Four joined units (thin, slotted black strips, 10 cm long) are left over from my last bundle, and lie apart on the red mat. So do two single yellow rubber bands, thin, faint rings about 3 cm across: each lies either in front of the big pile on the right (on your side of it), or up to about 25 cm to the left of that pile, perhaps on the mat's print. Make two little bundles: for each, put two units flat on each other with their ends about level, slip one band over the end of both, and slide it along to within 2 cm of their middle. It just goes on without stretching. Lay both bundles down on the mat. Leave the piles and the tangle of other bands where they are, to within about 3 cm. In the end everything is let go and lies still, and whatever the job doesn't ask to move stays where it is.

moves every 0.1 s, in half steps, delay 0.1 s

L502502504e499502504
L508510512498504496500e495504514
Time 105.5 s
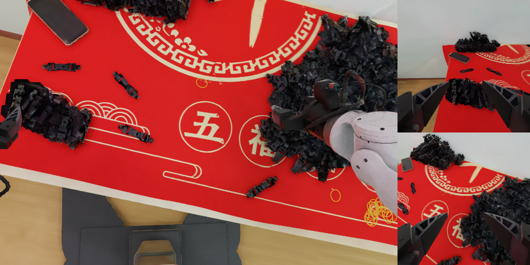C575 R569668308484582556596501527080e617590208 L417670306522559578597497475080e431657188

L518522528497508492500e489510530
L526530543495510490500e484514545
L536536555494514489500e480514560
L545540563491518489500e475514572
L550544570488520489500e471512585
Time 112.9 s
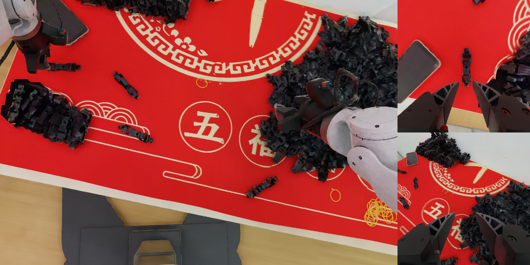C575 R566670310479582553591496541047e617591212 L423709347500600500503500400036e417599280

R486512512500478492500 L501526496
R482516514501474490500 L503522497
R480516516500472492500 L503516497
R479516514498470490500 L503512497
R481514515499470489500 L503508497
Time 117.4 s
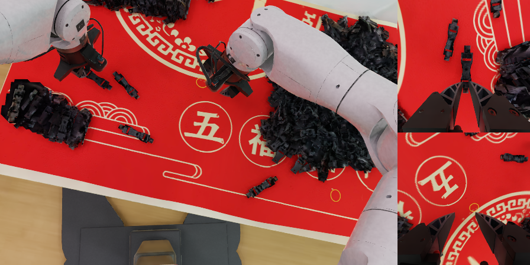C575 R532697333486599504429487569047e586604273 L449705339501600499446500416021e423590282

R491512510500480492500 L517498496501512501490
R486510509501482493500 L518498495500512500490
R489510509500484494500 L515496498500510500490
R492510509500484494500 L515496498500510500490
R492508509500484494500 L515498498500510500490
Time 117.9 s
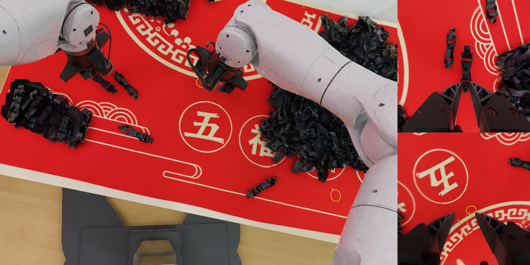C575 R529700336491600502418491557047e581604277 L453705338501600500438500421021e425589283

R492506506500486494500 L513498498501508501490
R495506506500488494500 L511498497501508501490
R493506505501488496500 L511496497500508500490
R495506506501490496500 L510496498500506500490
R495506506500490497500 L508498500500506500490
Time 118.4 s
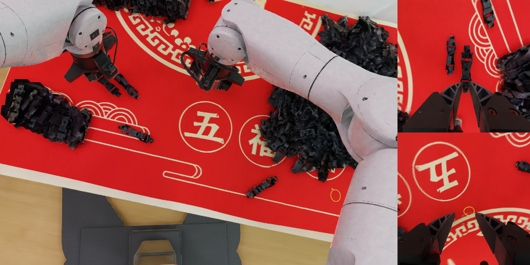C575 R527701337495600501412495546047e576605279 L456705337501600500433500426021e426588283

R495504506500492497500 L508498500
R496506504500492497500 L508498500501504501490
R496504502500494497500 L504498501
R497504503500494497500 L506498500500506500490
R497506503500492497500 L506496500
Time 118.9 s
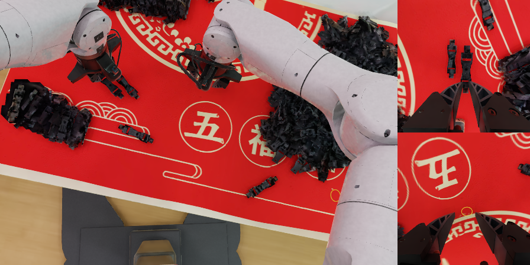C575 R526702338496600501409497541047e573605280 L458705337501600500431500428021e427588283

R496506504500492497500 L507496501500504500490
R494506503500492497500 L507496501501506501490
R494506503500492497500 L508498500501506501490
R494506503498492496500 L508498500500506500490
R494506503500490494500 L508498500
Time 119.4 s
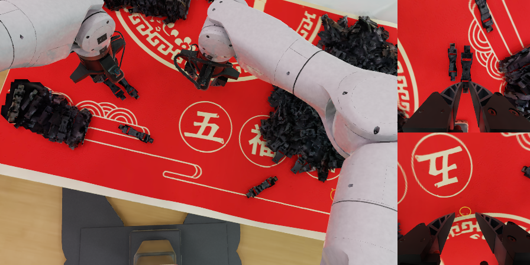C575 R525703339499600500406499534047e570605282 L461705336501600500427500431021e428588284

R497504503500494497500 L504498501
hold
hold
hold
hold
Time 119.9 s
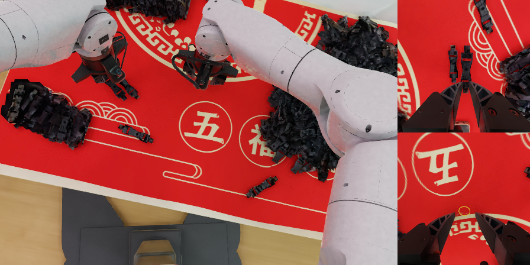C575 R525703339500600500405500532047e568606282 L461704336501600500427500432021e429588284

R501512499500508500500 L507500507
R501520499500516500500 L515504511
R501528499500522500500 L523510510
R500528500500524500500 L524512509
R499524501500522500500 L523512507500498500490
R499516501500512500500 L519518506
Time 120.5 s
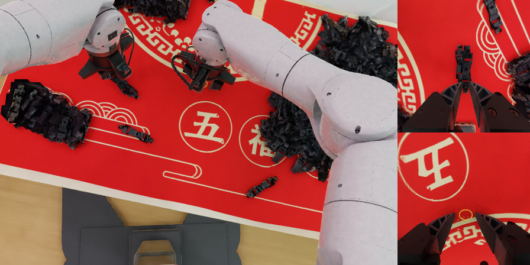C575 R525710339501600500413500549047e567609282 L465706340500600501427500431021e433592285

R499514501 L517522505497496500490
R499510501 L514520502
R499508501 L508518500
R500506500 L503518497
R500506500 L501514499
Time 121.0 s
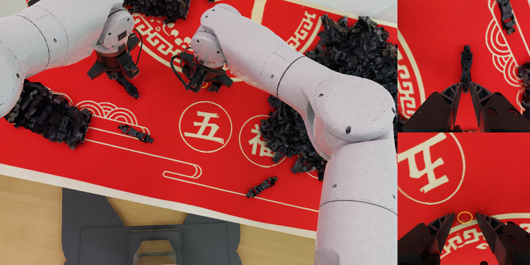C575 R525712339500600500414500551047e565611282 L468710341500600499429500430021e437596285

R500506500 L500512497
R500504500500498500472 L499508499
R500502500500498500472 L499504499
R503502500500500500484 L499502499500500500514
R503502500501500499488 L499502499500500500509
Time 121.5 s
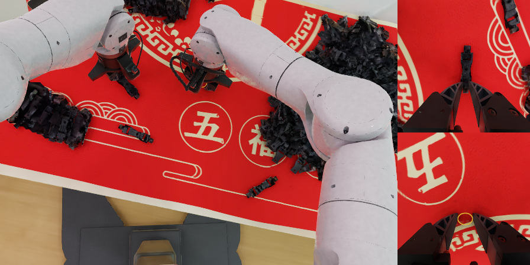C575 R525713339500600500413500550031e565611282 L468711341500600499429500430023e438597285

R503502500501500499488 L499502499500500500506
R504502498500500500488
R504502498
R504502498
R504502498
R504502498
R504496498 L500506500
R503488500 L500512500
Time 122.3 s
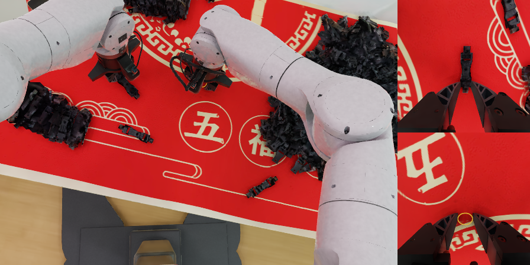C575 R525713339500600500413500550031e566611282 L468711341500600500429500430030e438598285

R500478500496506504490 L500512500
R497472500494512513490 L503508500
R494470503490516520490 L503504500500502500478
R494470503487520523490 L503504500500502500478
R492472503487522526490 L501504499500500500488
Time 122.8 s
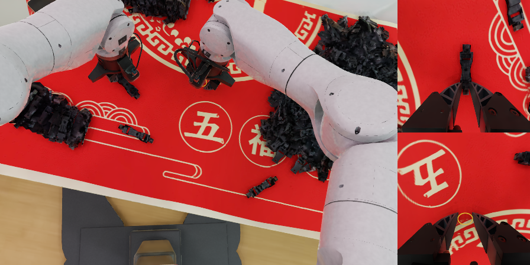C575 R523706338484598492421492561031e569610281 L468713341500600500429500430022e438599285

R493476502484522526490 L501504499500500500488
R490478502484522526490 L501504499500500500488
R486476503487522526490 L501504499
R484478499486522525490 L501496499
R484480499486522525490 L501490499
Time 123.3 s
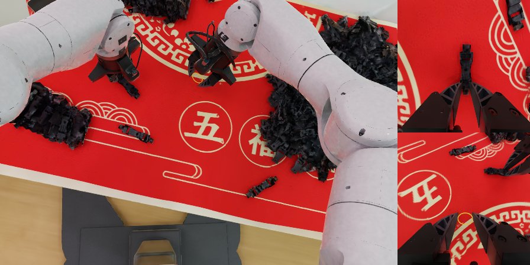C575 R520701338462591484435486575031e571612280 L468713341500600500429500430022e437598285

R483482501486522525490 L501478499498492496490
R483482501484522526490 L500468503498482493490
R482482499486522528490 L506466503497472489490
R482482499487522526490 L510466501495468487490
R482484499486522525490 L514470497494466486490
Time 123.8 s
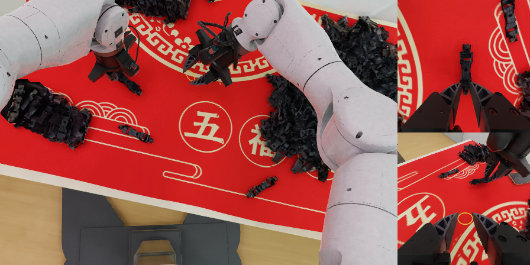C575 R514697337439577483454484587031e572616278 L469707340507600497442502418022e433596284

R482484499486520525490 L518474495495466485490
R490492499491512516490 L513486495498480490490
R492492500492512515490 L514490497497484492490
R486488501489514517490 L520492493495478490490
R489492501491514516490 L518496492497478492490
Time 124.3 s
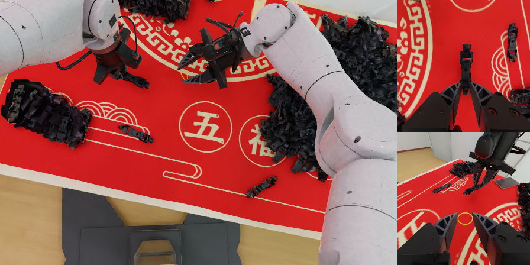C575 R510694336424563485470487594031e573620276 L472704339517599496463503407022e428594284

R487492502492514515490 L517498491497480492490
R486492501492512515490 L521496492495482490490
R487492499492512515490 L518496495497482492490
R490494499492510512490 L515498495498484493490
R492496500493508510490 L514498494497486492490
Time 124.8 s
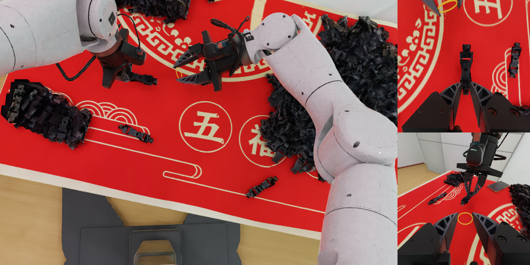C575 R507693336415552489482491598031e574623274 L476703337524597498480503402022e425595283

R490496502495508509490 L513498495497488492490
R489496501495508509490 L513498498497488494490
R492494500496508510490 L513496498498488496490
R493496502496508510490 L513496498500490494490
R493496502495506509490 L511496497497490494490
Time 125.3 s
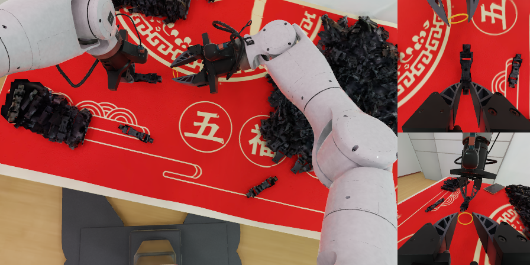C575 R504692336411545493489495599031e574625272 L478703336528596499490502401022e423595282

R496496502497504506490 L507498498498494496490
R493498502497504506490 L508498500498494496490
R493498502496506507490 L508496500498490496490
R492500500496506507490 L511496499498488496490
R490500502496506507490 L511496499497490494490
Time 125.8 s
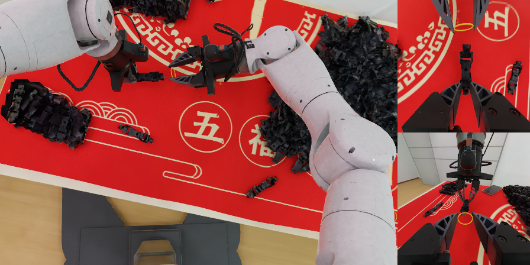C575 R503692336408540495493497600031e574627271 L480702336531595500498500400022e422596282

R490498502495506509490 L513496498497490494490
R492498503495508509490 L510496501498488496490
R493500502496506507490 L510496501500490494490
L507498498
hold
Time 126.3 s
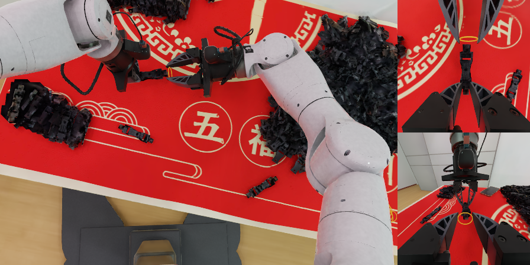C575 R501693336406535498498501600031e573629270 L482702336534594501505500400022e420596281

R500496503 L503498500
R500496503 L504498501
L504498501
hold
hold
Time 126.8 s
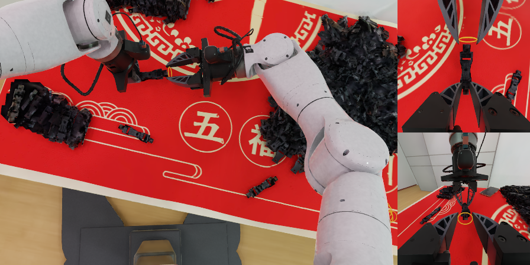C575 R501692336406535498498500600031e573629270 L482702336534594501505499400022e420596281

hold
L506496497
L508494494
L511492497
L509492502
L510492504
L509494502
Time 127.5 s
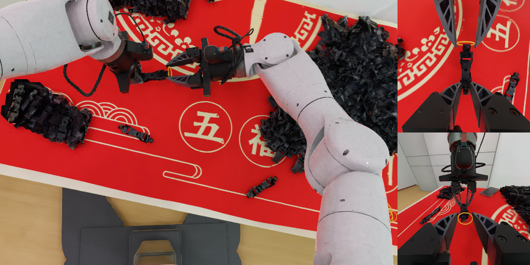C575 R501692337406535498498500600031e573629271 L484701335534594501505499400022e420596281

L509494502
L510494504
L507494504
L504496504
L500496503
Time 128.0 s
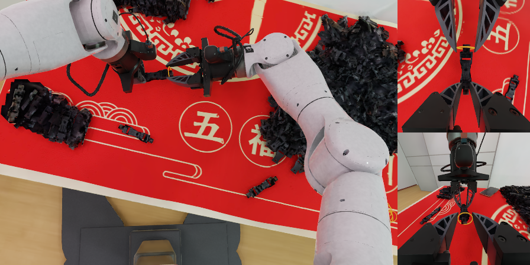C575 R501692337406535498498500600031e573629271 L485700335534594501505499400022e421596282

L501496501
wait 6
L501500501
L504498501
L509496502
L511496502
L519494503
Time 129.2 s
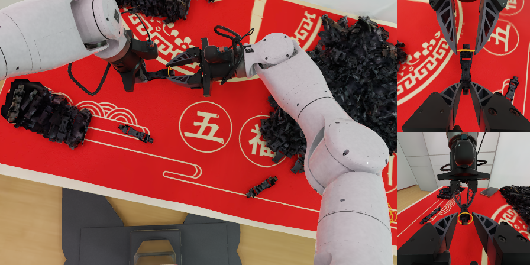C575 R501692337406535498498500600031e573629271 L487699336535594501505499400022e422596282

L523492502
L518494501
L514494502
L513496501
L514494502
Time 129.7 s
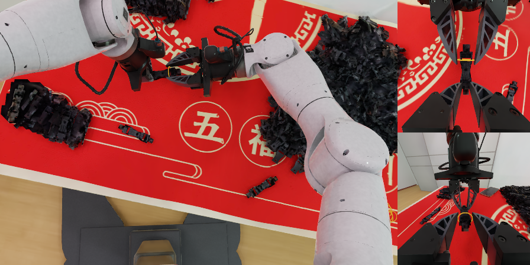C575 R501692337406535498498500600031e573629271 L491698336535594501505499400022e424596283

L511496502
L511496502
L511496502
L513496501
L508496500
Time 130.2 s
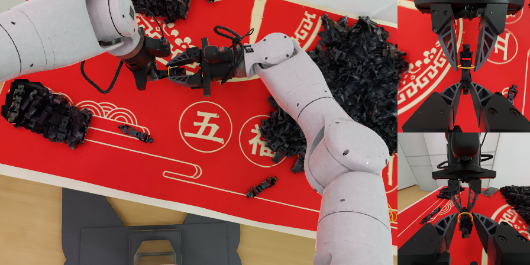C575 R501692337406535498498500600031e573629271 L494697336535594501505499400022e426595283

L504498501
hold
hold
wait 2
R500500500500500500516
R500500500500500500516
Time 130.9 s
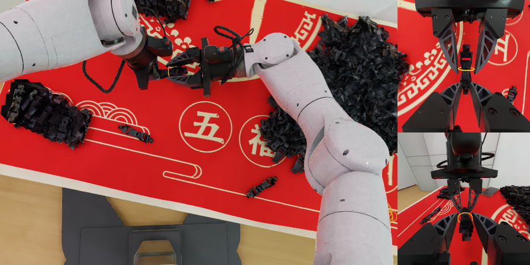C575 R501692337406535498498500600035e573629271 L494697336535594501505499400022e426595283

R500500500500500500512
hold
hold
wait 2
R511496499 L490506499
R523492499 L483512498
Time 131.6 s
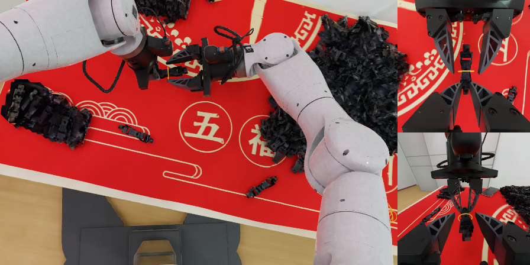C575 R502692336406534498498500600046e574629270 L494697336535594501505500400022e426595283

R525494499 L477516498
R527496495 L476518497499500507490
R528496490500500497500 L474518498499500513490
R532498489 L476516500499500516490
R532500489500500494500 L477514498499500516490
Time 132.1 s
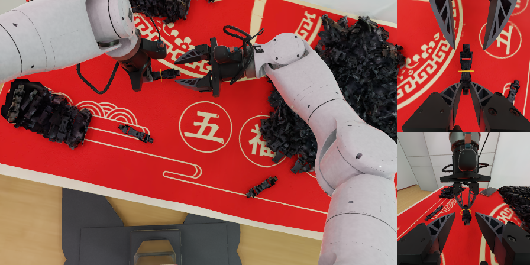C575 R509690335407535498498500600046e579627268 L488701336527596500505499400022e427596283

R522504491 L485508502501502511490
R522504488500500494500 L483508501501502511490
R525506485498500493500 L479510502501500514490
R532506483498502490500 L475514501499500516490
R529506483498502490500 L475514501501500517490
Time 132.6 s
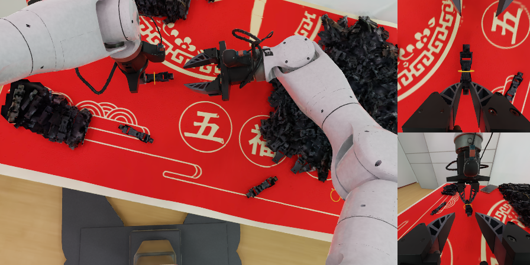C575 R514690332409541499499500600046e585625265 L483704336515599500505499400022e430596284

R521504486500500494500 L483508501501500511490
R521506486500500494500 L486508501501500511490
R525506482500500492500 L478510504501500514490
R529506480498500490500 L476512500501500517490
R527506479498500490500 L473514500501500517490
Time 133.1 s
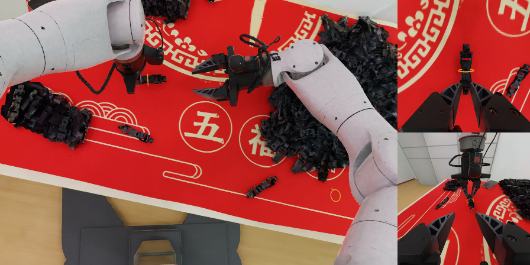C575 R519691329411545499499500600046e591623262 L479706336505600500505500400022e434596284

R519506485500500494500 L484510499499502510490
R521506486500500494500 L493510499
R523506483500500492500 L497512500
R529508480498502490500 L496514499
R527506479498502490500 L497514497
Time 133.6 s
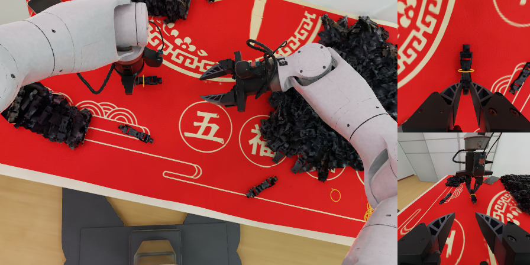C575 R524691326414550500500500600046e596620259 L477708336501600500505500400022e436597285

R520506484498500493500 L497512497
R519504485500500494500 L499510499
R525506482498500493500 L497508500
R529508480498500490500 L497508500
R529508480498500490500 L497510500
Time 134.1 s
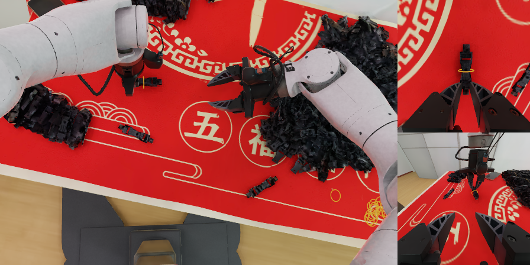C575 R529692322417556500500501600046e600617255 L477710336501600500505500400022e437598285

R519506485500500494500 L499508499
R521506486500502494500 L497506497
R525506482500502492500 L496506499
R529508477498500490500 L496506499
R527506479498500490500 L496506499
